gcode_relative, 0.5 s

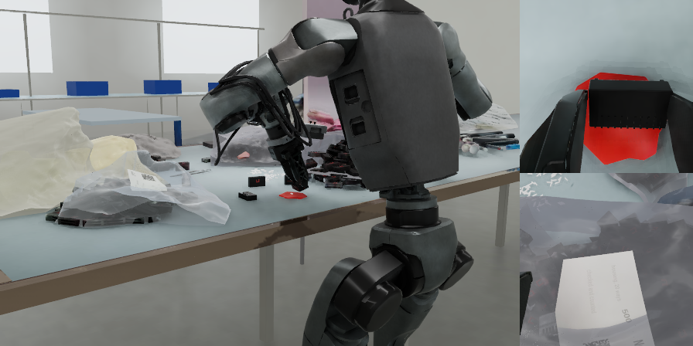R 243 -272 184, 73 33 -60, 40 -92 -2, 82. L 172 30 30, -15 -36 -92, -94 33 2, 37. Camera -640 752 242, 78 -60 -18, -61 -79 0

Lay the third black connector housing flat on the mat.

T1 G91 G1 X0.0 Y0.0 Z0.0 A0.0 B0.0 C0.0 S81.8
T2 G91 G1 X1.1 Y2.4 Z1.7 A-18.5 B6.3 C1.8 S26.9
